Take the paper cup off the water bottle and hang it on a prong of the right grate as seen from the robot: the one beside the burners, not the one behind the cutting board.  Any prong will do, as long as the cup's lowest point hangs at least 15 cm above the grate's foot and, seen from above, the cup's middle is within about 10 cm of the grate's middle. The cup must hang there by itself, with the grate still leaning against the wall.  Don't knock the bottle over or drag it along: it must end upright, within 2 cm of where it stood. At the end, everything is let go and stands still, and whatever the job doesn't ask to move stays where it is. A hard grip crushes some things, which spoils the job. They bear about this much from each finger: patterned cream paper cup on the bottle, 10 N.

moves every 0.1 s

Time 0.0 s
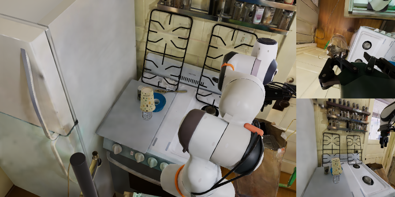C548 R609746449506599488401508510086e545658354

R486500506
R472500512501500500500
R463500516
R455499518503500500500
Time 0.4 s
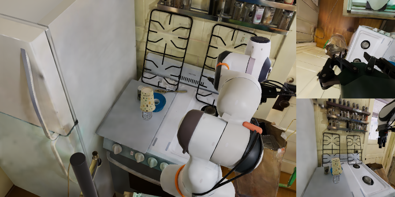C548 R603746452507599488401508508086e544658354

R453498517503501500500
R452497517504501501500
R465497511504501501500
R465498511504501501500
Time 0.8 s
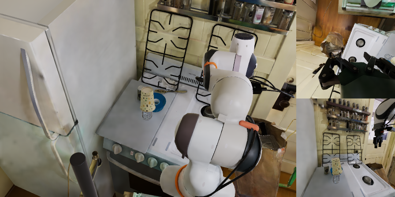C548 R591746458507599490401508507086e543658353

R464499513504501501500
R457499517505501500500
R466499513504501500500
R465499513505501500500
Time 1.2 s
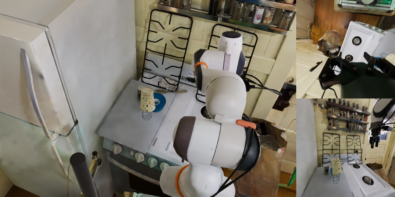C548 R580746462508599492401508507086e542659353

R463499514505501501500
R458499517505501501500
R467499512504501501500
R466499513504501501500
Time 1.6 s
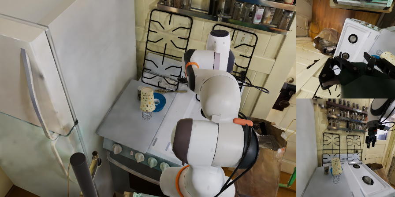C548 R570746466508600495401508506086e541659353

R464499515505501501500
R458499518505501501500
R467499513504501501500
R465500514504501501500
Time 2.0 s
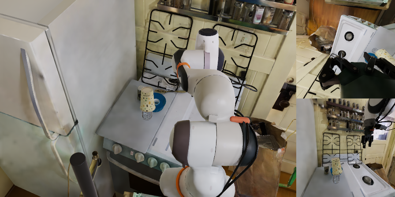C548 R559745470508600499400508506086e540659353

R464500516504501501500
R458500519505501501500
R467501516504501501500
R466501517503501501500
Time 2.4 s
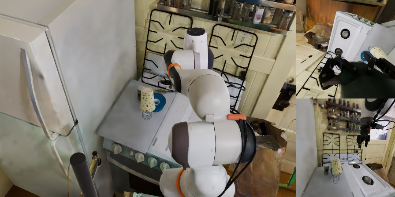C548 R549745474508600502400508505086e539658353

R464501519503501501500
R458500522504501501500
R467499519503501501500
R465498521503501502500
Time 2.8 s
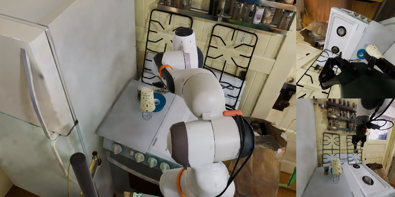C548 R539746478509599506400509505086e538658355

R463498523503502502500
R457498526503501502500
R466499521
R464500522
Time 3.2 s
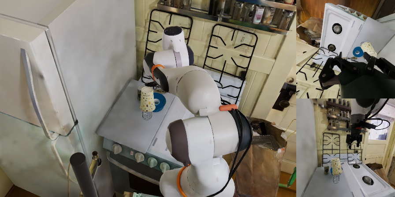C548 R529746482509599508400508504086e538658359

R462500523502501501500
R456500526503501501500
R466500521
R466501521
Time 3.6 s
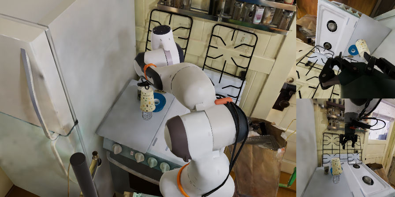C548 R517746486508599510400507504086e537658363

R465502523
R462502525502501500500
R468502523
R473504521
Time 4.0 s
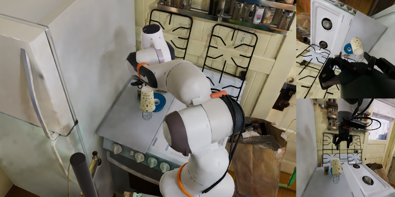C548 R507747490507599511400507504086e536659369

R478505519
R480505518
R482505516
R484504515
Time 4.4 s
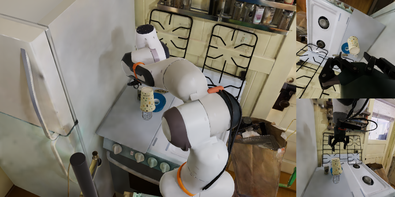C548 R502750493507599511400507504086e535659373

R487503514
R488502513
R489501512
R489501512
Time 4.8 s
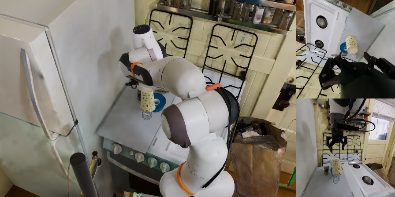C548 R499751494507599511400507504086e535660376

R489501512
R492500511
R495499510
R497498509
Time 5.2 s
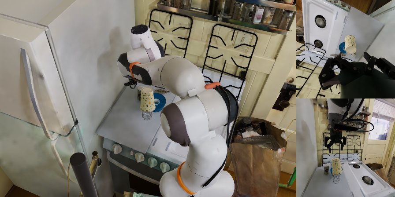C548 R497751495507599511400507504086e534660377

R498498508
R498499506
R498500504
R499500503
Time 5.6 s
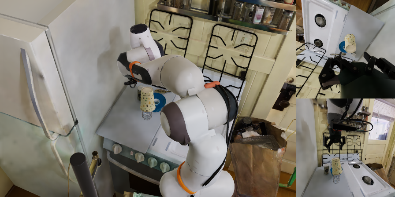C548 R497751496507599512400507505086e534660378

R499499502
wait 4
R502511503497500501500
R504523505494501501500
R505533504492501502500
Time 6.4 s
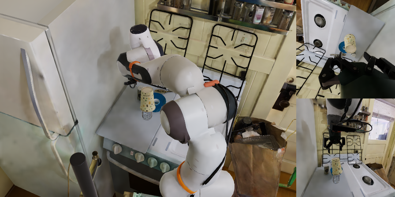C548 R497754497507599510400507505086e534661381

R506538504490501502500
R506539500493500502478
R504535497495500502478
R503525497498500502481
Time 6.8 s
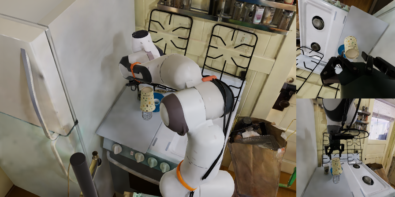C548 R497765497507600503400507506069e534663388

R503520494499500502491
R505518493
R505513492
R505513492
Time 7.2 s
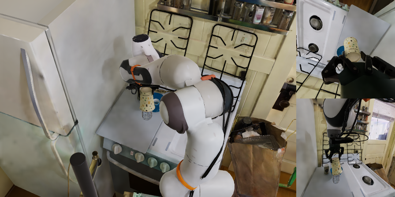C548 R497770497506600502400506505064e534664390

R506513493
R506511493
R506511494
R506511494
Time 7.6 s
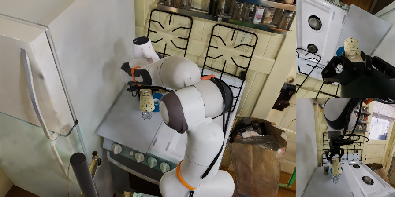C548 R497772496506600502400506505064e534664390

R506512493
R506514492
R506514492
R506514491
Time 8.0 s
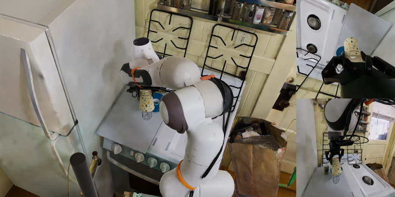C548 R497773496505600503400505505064e534664390

R507513491
R507513491
R507513491
R507513491
R507512491
R507512491
R507512491
R505502495
R503493498
R503483499
R503474500
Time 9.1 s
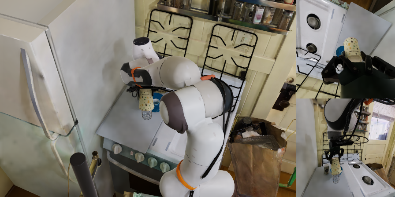C548 R497772497505600504400505505064e534664390

R503460500
R503450499
R503438499
R502431498
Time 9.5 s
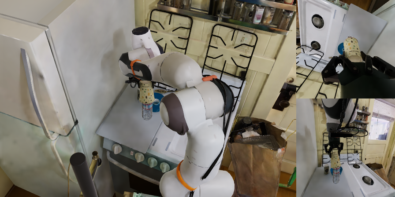C548 R497759500507600505400506507064e534663388

R501428498497499501500
R499428498497498502500
R498450496497498502500
R498471494497497502500
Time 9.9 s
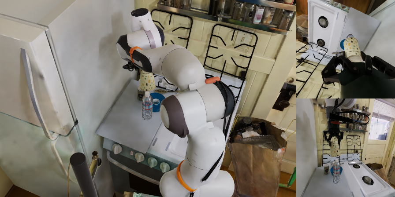C548 R498740502507600506401507508064e534662385

R498490492496497502500
R498498491496497502500
R498499491496497502500
R498499491496497502500
R498499491496497502500
R498499491496497502500
R498499491496497503500
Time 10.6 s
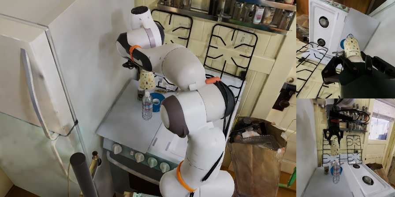C548 R498739502507600505401507507064e534662385

R498499491496497503500
R499498493497498502500
R500498494497499502500
R500497495498499501500
R500497495
R500497496
R500497496
R500497496
R500497495
R500498495
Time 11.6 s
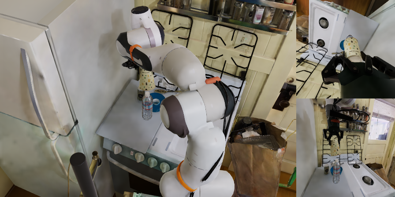C548 R497739501507600504400506506064e534662385

R500498496
R500498496
R500498496
R500498496
R500498496
R500498497
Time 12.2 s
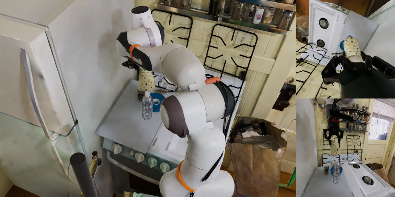C548 R497739500506600503400506506064e534662385

R501498498
R501498499
hold
hold
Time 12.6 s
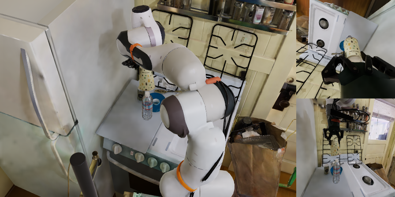C548 R497738500506600503400505505064e534662385

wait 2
R515499499
R530498499501501500500
R532498498
R540498496504503499500
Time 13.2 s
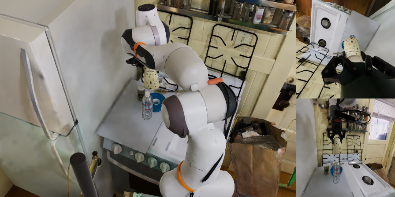C548 R504737501506600503400505506064e535662384

R543499495506504498500
R547500495509505498500
R550500496511505497500
R552501497513506497500
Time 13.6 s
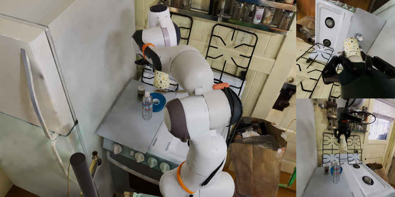C548 R516735501507599508401506512064e537660378

R552501496514506496500
R554502497515507495500
R554502497515507494500
R554501497516508493500
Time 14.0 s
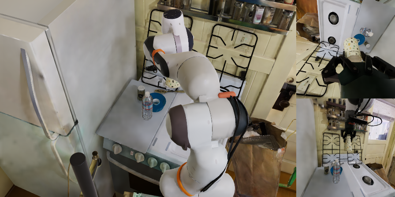C548 R531734501510598518402506520064e538659369

R553501498516509493500
R553501499517510493500
R551501500517510494500
R551501501516510494500
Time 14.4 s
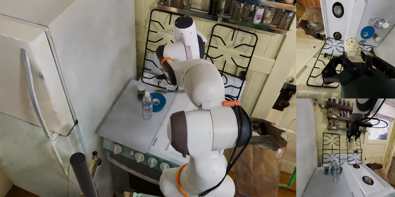C548 R547733502516594530405507529064e539658363

R550501503516510494500
R550501504516510494500
R548501507515509495500
R548501509515509495500
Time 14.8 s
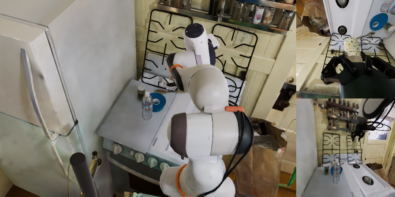C548 R562732504523589540408507539064e539658360

R546501510514508495500
R545502514513507496500
R542503518512506496500
R539504522511506497500
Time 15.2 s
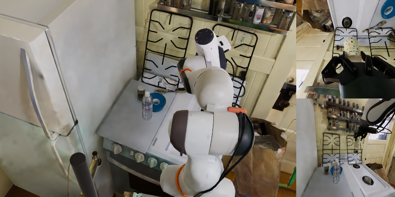C548 R577731507530583547412506546064e540658361

R527506520509504497500
R520506523507502498500
R515504524505501499500
R513502526504501499500
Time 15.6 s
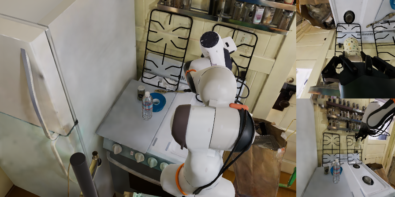C548 R584732510532581550413504549064e541658365

R513502525504500499500
R511502524504500498500
R509503522504500498500
R508503520503500498500
